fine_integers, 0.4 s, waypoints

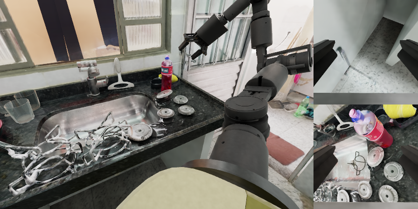R 378 -761 251, 69 8 -72, -49 -68 -54, 78. L 601 415 -353, 74 2 -67, 1 -100 -1, 78. Base. Head -57 32. Camera 87 -43 435, 46 -71 -53, -84 -54 0
37784,-76058,25108,-24190,9976,-9166,7760,60142,41506,-35339,-28594,-66,-12603,7760,0,0,0,-9987,5605

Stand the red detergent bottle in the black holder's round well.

39147,-75042,21435,-26906,9176,-9967,7760,60140,41504,-35341,-28597,-70,-12596,7760,-1,-1,0,-9981,5605
